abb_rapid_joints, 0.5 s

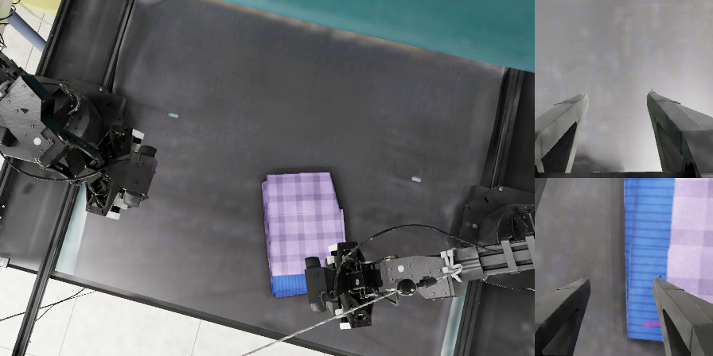R joints 27 3 36 11 26 -1, -195 -130 78, -26 34 -90, 92 36 -13, 41. L joints -33 -36 48 16 57 -39, -90 246 173, 1 -42 -91, -100 1 -1, 41. Camera -161 1 1061, 15 4 -99, 25 -97 0
T_ROB_R: MoveAbsJ [26.9,3.4,36.2,11.1,25.5,-1.3], vmax, fine, tool0;
T_ROB_R: g_MoveTo 41.0;
T_ROB_L: MoveAbsJ [-33.3,-35.8,48.5,16.1,57.5,-39.0], vmax, fine, tool0;
T_ROB_L: g_MoveTo 40.6;

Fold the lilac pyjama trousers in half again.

T_ROB_R: MoveAbsJ [27.3,-18.8,45.8,4.2,37.6,5.1], vmax, fine, tool0;
T_ROB_R: g_MoveTo 41.8;
T_ROB_L: g_MoveTo 41.9;
